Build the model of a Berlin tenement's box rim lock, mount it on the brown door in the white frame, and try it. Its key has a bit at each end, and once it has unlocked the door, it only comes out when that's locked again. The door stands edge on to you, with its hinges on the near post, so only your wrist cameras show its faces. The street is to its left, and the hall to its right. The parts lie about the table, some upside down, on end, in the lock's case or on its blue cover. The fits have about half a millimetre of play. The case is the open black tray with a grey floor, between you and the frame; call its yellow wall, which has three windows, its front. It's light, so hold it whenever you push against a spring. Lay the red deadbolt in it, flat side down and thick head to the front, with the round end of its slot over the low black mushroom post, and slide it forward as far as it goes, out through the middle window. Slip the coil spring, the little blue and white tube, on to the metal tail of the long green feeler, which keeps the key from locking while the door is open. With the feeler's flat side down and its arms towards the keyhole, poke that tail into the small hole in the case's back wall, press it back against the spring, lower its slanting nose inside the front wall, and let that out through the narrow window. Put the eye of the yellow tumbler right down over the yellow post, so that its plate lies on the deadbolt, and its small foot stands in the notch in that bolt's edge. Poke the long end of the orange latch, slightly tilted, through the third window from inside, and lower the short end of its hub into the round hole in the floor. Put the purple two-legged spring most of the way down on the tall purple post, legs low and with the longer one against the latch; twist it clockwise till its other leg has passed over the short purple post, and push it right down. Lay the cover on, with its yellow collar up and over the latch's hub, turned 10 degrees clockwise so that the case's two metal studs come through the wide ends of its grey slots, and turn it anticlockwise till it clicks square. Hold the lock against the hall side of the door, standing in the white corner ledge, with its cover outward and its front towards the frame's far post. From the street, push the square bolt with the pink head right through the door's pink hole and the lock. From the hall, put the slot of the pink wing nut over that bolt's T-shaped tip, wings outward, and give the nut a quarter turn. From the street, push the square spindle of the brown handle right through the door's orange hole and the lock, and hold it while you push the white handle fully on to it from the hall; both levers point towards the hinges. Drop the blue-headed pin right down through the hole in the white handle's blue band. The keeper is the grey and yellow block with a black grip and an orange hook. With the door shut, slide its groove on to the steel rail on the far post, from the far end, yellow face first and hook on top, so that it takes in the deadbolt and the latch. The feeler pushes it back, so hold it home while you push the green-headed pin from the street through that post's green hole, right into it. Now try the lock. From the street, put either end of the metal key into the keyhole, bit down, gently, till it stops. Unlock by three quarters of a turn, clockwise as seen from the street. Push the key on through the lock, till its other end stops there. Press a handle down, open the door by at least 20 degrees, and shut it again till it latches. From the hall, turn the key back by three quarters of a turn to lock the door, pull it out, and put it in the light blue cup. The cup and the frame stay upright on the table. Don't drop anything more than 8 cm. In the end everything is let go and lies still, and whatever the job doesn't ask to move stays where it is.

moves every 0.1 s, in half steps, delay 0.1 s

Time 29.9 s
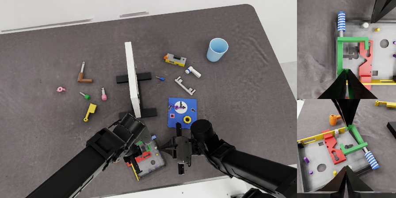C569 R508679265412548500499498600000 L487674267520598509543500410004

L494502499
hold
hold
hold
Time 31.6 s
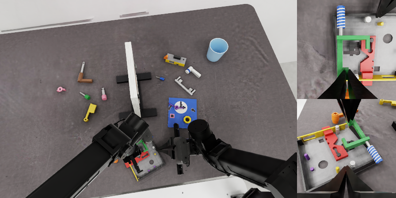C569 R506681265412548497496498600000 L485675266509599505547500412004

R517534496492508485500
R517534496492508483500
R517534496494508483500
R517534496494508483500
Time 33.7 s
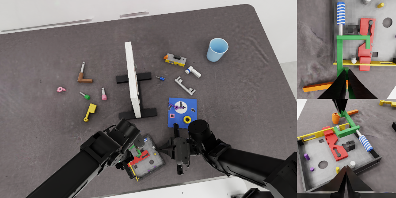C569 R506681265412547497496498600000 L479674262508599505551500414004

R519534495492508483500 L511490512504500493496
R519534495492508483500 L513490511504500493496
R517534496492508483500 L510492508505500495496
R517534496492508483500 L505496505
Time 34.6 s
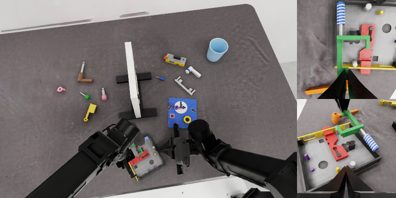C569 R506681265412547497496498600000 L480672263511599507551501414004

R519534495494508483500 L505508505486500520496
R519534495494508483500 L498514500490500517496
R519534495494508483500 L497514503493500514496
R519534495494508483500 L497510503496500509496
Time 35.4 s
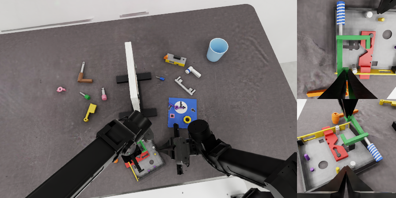C569 R506681265412548497496498600000 L484673265503600501550499414004

R519534495494508485500 L489508497498500507496
R519534495494508485500 L491506496
R518534498494508483500 L493504496
R518534498494508483500 L493502498
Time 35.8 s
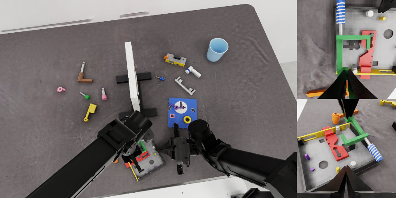C569 R506681265412547497496498600000 L483674265502600500550499413004

R518534498494508483500 L493502498
R518534498494508483500 L495500497
R520534497494508483500 L496500499
R518534498494508483500
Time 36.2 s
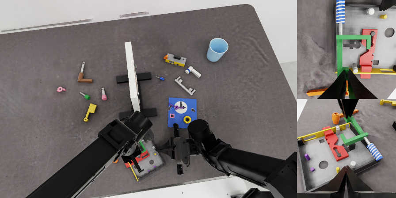C569 R506681265412547497496499600000 L483674265500600500550500413004

R518534498494508483500
R520534497494508483500
R518534498494508485500
R518534498494508485500
R518534498494508483500 L502502501497500505496
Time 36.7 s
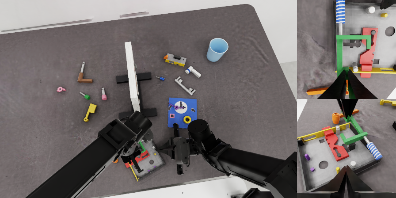C569 R506681265412547497496499600000 L483674265500600500550500413004

R518534498494508483500 L505504503492500510496
R520534497494508483500 L508504506491500515496
R520534497494508483500 L510504508493500512496
R520534497494508483500 L514504507497498505496
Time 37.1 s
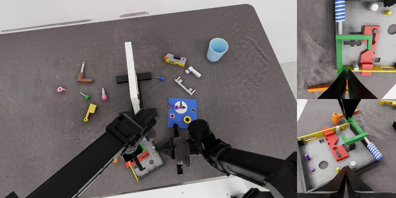C569 R506681265412547497495499600000 L482675265492600494550499413004

R520534497494508483500 L516504508
R520534497494508483500 L519504510
R520534497494508483500 L519504510
R520534497494508483500 L518504508
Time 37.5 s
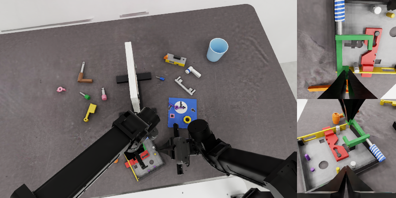C569 R506681265412547497495499600000 L483676266489599493551499414004

R520534497494508483500 L518504508
R520534497494508483500 L519508510504502493496
R520534497494508483500 L518512508505502488496
R520534497494508483500 L518508508505502488496
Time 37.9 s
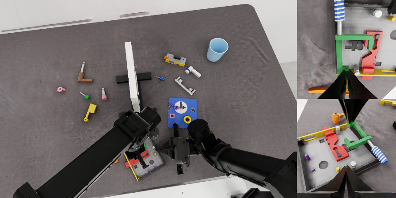C569 R506681265412547497495499600000 L484677266489599493551500414004

R520534497494508483500 L519500510504502491496
R520534497494508483500 L519498510504502491496
R520534497494508483500 L518498508504502491496
R520534497494508485500 L518498508504502491496
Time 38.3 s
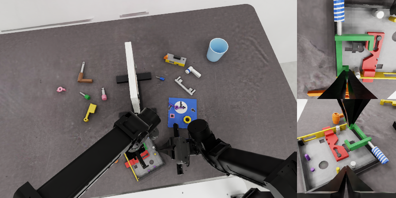C569 R506681265412547496495499600000 L484678266490599494551500414004

R520534497494508485500 L518496508504502491496
R518534498494508483500 L516496504502500493496
R518534498494508483500 L511496501
R520534497494508483500 L507496502
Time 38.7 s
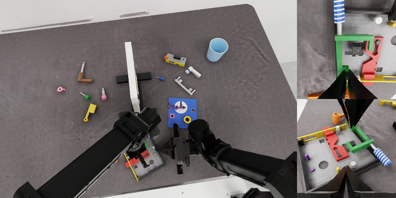C569 R506681265412547497495499600000 L485678267492600495551500414004

R520534497494508483500 L504498501
R520534497494508483500
R520534497494508483500
R520534497494508483500
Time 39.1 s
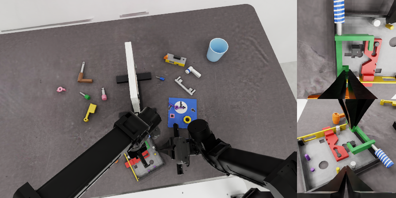C569 R506681265412547496495499600000 L486677267493600495550500414004

R520534497494508483500
R520534497494508483500 L500486500
R520534497494508483500 L498472500
R520534497494508483500 L489474490495500505496
R520534497494508483500 L481486482492500510496
R520534497494508483500 L477496481493500512496
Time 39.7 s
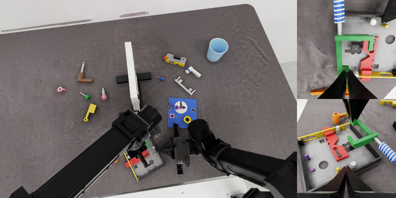C569 R506681265412547496495499600000 L486673267493600495551499414004

R520534497494508483500 L483500490496500509496
R520534497496508484500 L485498491496500509496
R520534497496508484500 L483498490496500509496
R518534498494508483500 L481498490496500509496
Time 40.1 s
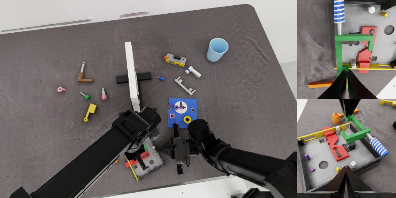C569 R506681265412547497495499600000 L483673265489599492551499414004

R518534498494508483500 L481498490497500511496
R520534497494508483500 L483498490497500511496
R518534498494508483500 L486498493498500507496
R518534498494508483500 L491500496
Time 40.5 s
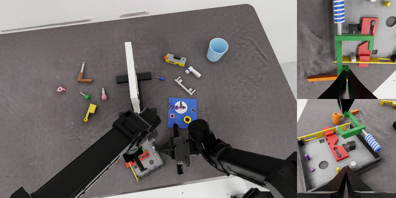C569 R506681265412547496495499600000 L481672263485598490551499414004

R520534497494508483500 L493502498
R520534497494508483500 L496500499
R518534498494508483500 L496500501
R518534498494508483500 L496500501
R520534497494508483500 L496500499
R520534497494508485500
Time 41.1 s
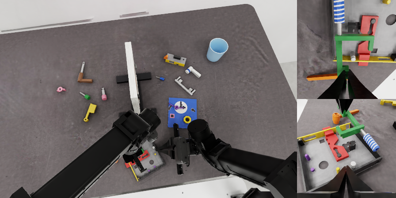C569 R506681265412547496495499600000 L481672263484598489551499414004

R520534497494508483500
R518534498494508483500
R520534497494508483500
R520534497494508483500
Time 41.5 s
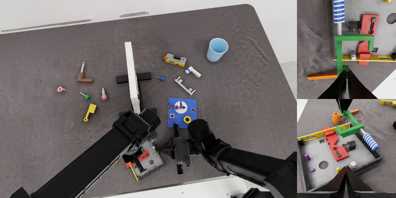C569 R506681265412547496495499600000 L481672263483598489551499414004

R520534497494508483500 L501502504493500512496
R518534498496508483500 L502504508487500524496
R518534498496508484500 L501512504487500522496
R520534497494508483500 L501512498489502515496
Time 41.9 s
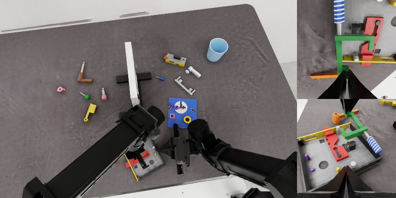C569 R506681265412547496495499600000 L481673265476596485551500414004

R518534498494508483500 L504512501493502512496
R520534497494508483500 L502508501496500507496
R520534497494508483500 L498504499
R518534498494508483500
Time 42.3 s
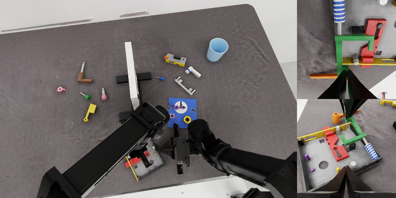C569 R506681265412547496495499600000 L482675265470594482550499414004

R520534497494508483500
R520534497494508485500
R520534497494508485500
R518534498494508483500
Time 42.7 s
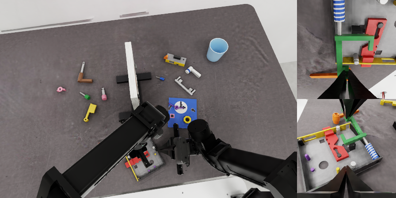C569 R506681265412547496495499600000 L482674265470594482550499414004

R518534498494508483500
R520534497494508483500
R520534497494508483500
R520534497494508483500
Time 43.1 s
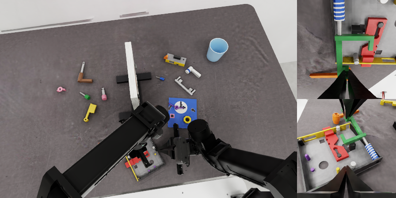C569 R506681265412547496495499600000 L482675265470593481551499414004

R520534497494508483500
R520534497494508483500 L504502501
R520534497494508483500 L509504504
R520534497494508483500 L512504505
R520534497494508483500 L512504505502502500496
R520534497494508483500 L511504503
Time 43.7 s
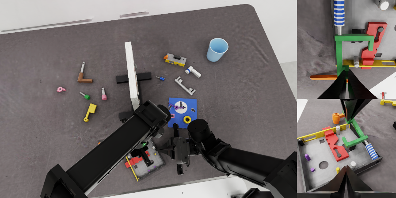C569 R506681265412547496495499600000 L483675266469593481550499414004

R520534497494508483500 L512504505
R520534497494508483500 L510504506
R520534497496508484500 L507504502
R520534497496508483500 L509502502
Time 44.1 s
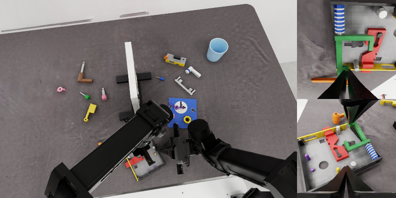C569 R506681265412547496495499600000 L484676266469593482550500413004

R518534498494508483500 L509504504
R518534498494508483500 L509506504501500496496
R518534498494508483500 L509510504504500493496
R518534498494508483500 L509510504504500493496
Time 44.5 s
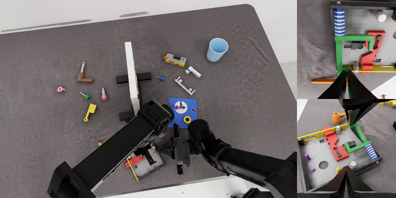C569 R506681265412547496495499600000 L485676267469593482550500413004

R518534498494508483500 L508506506505500495496
R520534497494508485500 L508504506
R518534498494508485500 L508504506
R518534498494508483500 L509504504
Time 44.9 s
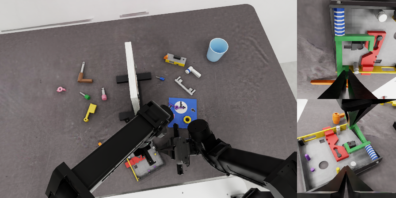C569 R506681265412547496495499600000 L485677267469594482550500413004

R518534498494508483500 L509504504
R520534497494508483500 L508504506
R520534497494508483500 L507502504
R520534497494508483500 L505502503
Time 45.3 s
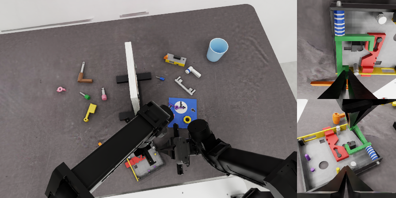C569 R506681265412547496495499600000 L486677267471594483550500413004

R518534498494508483500
R518534498494508483500
R520534497494508483500
R520534497494508483500
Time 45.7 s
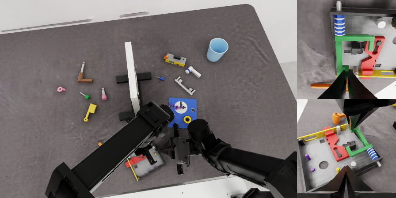C569 R506681265412547496495499600000 L486678267472595484550500413004

R518534498494508483500 L500504500501502496496
R518534498494508483500 L500510500504502491496
R520534497496508483500 L500514502508502484496
R520534497496508483500 L503516503510502481496
R518534498494508483500 L507516504508502482496
